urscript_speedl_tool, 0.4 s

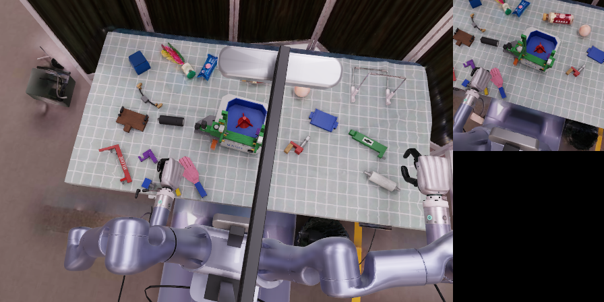R 527 907 234, -50 72 48, 3 -54 84, 24, tips -27 95 109, -47 115 136, -41 79 80, -55 82 68, -71 77 58. L -234 1163 271, -41 87 27, 55 0 84, 30, tips 9 100 121, 30 121 149, 33 77 94, 46 80 80, 63 78 73. Camera 1177, 0 96 28, 100 0 0

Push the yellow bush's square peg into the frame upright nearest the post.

speedl(in_tool([0.000, 0.000, 0.000, 0.00, 0.00, 0.00]), a=5) # right
rq_move(191) # right
set_thumb([0.000, 0.000, 0.000]) # right
set_index([0.000, 0.000, 0.000]) # right
set_middle([0.000, 0.000, 0.000]) # right
set_ring([0.000, 0.000, 0.000]) # right
set_little([0.000, 0.000, 0.000]) # right
speedl(in_tool([0.001, 0.001, 0.001, 0.01, 0.01, 0.00]), a=5) # left
rq_move(255) # left
set_thumb([-0.004, 0.005, -0.014]) # left
set_index([-0.001, -0.021, -0.008]) # left
set_middle([0.000, 0.000, 0.000]) # left
set_ring([0.000, 0.000, 0.000]) # left
set_little([0.000, 0.000, 0.000]) # left
